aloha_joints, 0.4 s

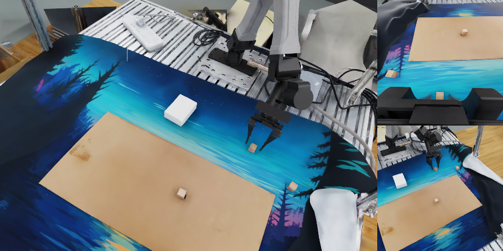R joints 42 104 53 -3 30 33, 335 219 25, 72 -2 -70, -2 -100 0, 44. Camera 855 199 680, -57 -23 -79, -49 86 10
[0.739, 1.819, 0.930, -0.046, 0.519, 0.583, 0.60]

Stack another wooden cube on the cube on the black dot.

[0.725, 1.845, 0.928, -0.015, 0.497, 0.565, 0.61]
